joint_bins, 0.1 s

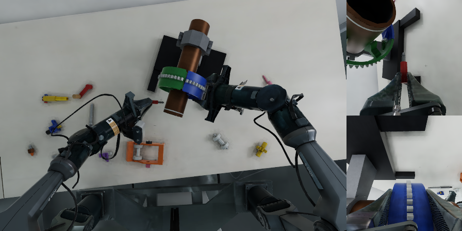R joints 13 107 -66 53 44 87, 379 -101 140, 24 61 -76, -93 36 -1, 56. L joints -19 105 -42 62 -35 32, 355 71 108, 49 -68 -55, -62 17 -77, 11. Camera 296 -17 696, 2 1 -100, -5 -100 -1

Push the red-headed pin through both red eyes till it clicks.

130 129 125 122 128 135 37 128 128 128 128 128 128 0
